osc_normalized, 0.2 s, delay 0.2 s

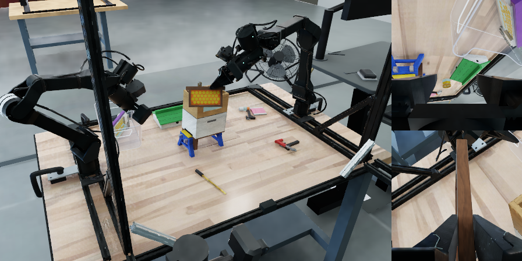R -75 35 293, 7 85 -53, 84 -34 -43, 10. L 104 244 160, 35 -54 -76, 92 33 19, 63. Camera -937 524 731, 76 -38 -52, -44 -90 0

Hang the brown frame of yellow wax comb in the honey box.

[0.167, -0.125, 0.070, -0.039, -0.222, 0.236, 1.00, 0.200, 0.119, -0.063, -0.052, 0.045, 0.230, -0.43]
